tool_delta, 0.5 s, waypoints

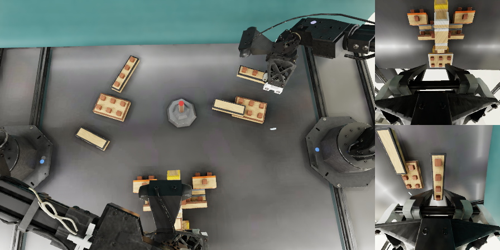R 252 643 345, 0 100 -1, 30 1 95, 31. L -35 561 -85, -4 100 1, 100 4 4, 55. Camera 704, 1 96 29, 100 -1 0

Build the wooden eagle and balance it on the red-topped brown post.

R493503538500500491469 L500500500500500500501
